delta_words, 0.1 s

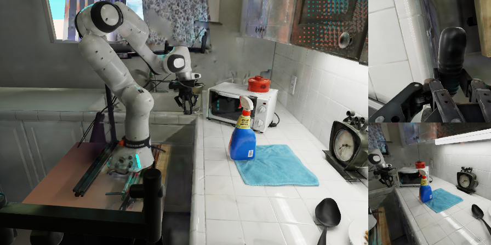R 24 443 1217, 13 99 -9, -96 15 23, 31. Camera 741, 0 39 92, 100 0 0

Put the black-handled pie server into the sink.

R down 15 away 33 tipaway 3 cw 1 tipright 3 close 31
